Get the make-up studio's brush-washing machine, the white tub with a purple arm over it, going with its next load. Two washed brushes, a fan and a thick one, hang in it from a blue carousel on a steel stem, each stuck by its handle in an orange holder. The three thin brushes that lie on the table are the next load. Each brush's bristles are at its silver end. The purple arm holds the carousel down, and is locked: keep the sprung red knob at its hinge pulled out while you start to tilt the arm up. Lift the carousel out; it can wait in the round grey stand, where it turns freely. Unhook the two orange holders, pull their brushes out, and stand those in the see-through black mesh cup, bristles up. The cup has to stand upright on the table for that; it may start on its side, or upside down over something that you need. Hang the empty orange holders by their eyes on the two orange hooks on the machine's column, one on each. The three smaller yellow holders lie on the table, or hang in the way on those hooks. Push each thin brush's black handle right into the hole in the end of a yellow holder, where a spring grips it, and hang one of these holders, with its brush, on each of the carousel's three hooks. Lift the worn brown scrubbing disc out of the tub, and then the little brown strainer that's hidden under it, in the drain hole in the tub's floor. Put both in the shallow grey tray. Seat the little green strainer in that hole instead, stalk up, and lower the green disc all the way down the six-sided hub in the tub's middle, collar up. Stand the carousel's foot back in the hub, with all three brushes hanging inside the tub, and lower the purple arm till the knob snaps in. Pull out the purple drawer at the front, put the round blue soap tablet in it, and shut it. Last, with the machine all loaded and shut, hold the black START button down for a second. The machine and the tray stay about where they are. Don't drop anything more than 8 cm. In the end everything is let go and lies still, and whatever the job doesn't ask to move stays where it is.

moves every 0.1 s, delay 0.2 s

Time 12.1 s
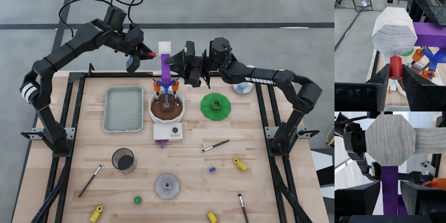C565 R497679381400500497501600494033 L485686397582557504505500400017

R501485503481500500500
R501485504481500500500
R501486505480500500500
R500485506480500501500
R500486506481500501500
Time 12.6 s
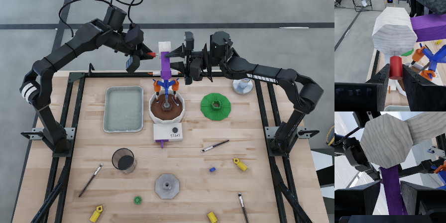C565 R497674383400501496503591459033 L485686397582557504505500400017

R501487508481500500500
R501489509480500500500
R501488509480499500500
R500489509480499500500
R500491509481500500500
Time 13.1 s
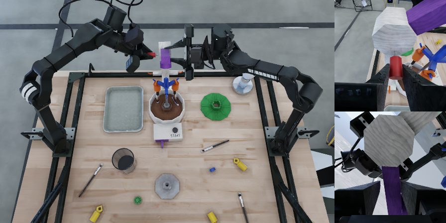C565 R497668386400500496503572430033 L485686397582557504505500400017

R500494506488500500500
R501495507490500500500
R500495507488500500500
R500494507487500500500
R500495508488500500500
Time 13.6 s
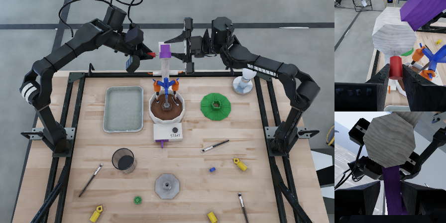C565 R497665389400500496504551414033 L485686397582557504505500400018

R500496507489500500500
R501496507490501500500
R501496506491501500500
R501497506492500500500
R501497506492500500500
